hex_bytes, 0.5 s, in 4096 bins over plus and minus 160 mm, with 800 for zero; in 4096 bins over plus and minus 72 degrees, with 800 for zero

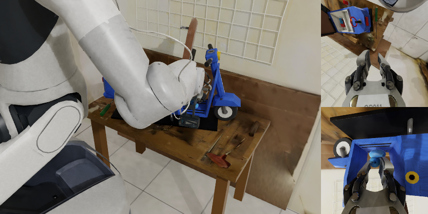R 127 579 928, 21 73 65, -95 -1 32, 23. L -324 372 1139, 38 90 -22, -89 42 19, 20. Camera 684, 0 55 84, 100 0 0

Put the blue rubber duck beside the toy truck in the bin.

98679A4D5800800800EC7800800800800800800D6E
